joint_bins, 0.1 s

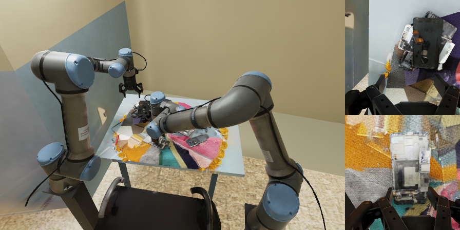R joints -21 -123 -93 -53 90 -5, 352 86 35, 0 0 -100, 96 -28 0, 66. L joints -91 -108 -99 -63 90 -15, 577 331 138, 0 0 -100, 23 -97 0, 87. Camera -461 -185 971, 73 18 -66, 23 -97 0

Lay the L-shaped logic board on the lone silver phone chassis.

128 127 127 130 128 127 163 128 128 128 128 128 128 255
